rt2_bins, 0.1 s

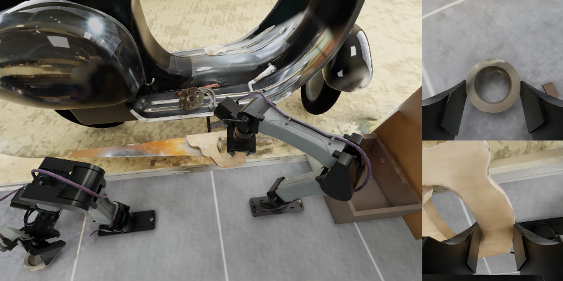R 165 -151 373, 29 -6 -95, -16 -99 2, 45. L -75 546 265, -79 48 -39, 52 86 0, 76. Camera -199 -3 1023, 55 -7 -83, -12 -99 0

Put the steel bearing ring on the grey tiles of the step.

0 127 138 126 131 126 129 255 128 127 124 126 128 127 103
